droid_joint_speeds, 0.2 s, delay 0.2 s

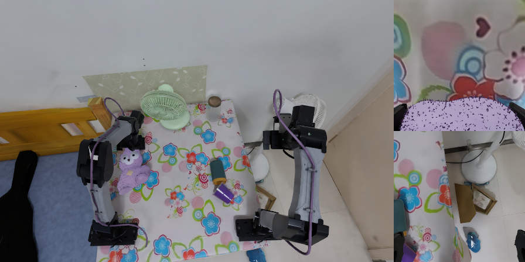R joints -14 74 91 -79 -6 -11, 272 -359 606, 47 0 -88, -2 -100 -1, 90. L joints -11 119 87 -59 -17 -20, 385 285 356, 3 28 -96, 15 -95 -28, 79. Camera -119 -37 1312, 53 -2 -85, -3 -100 0

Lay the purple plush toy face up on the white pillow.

[0.00, 0.00, 0.00, 0.00, 0.00, 0.00, 0.00, 0.71, 0.27, 0.65, -0.69, 0.13, 0.58, 0.57]
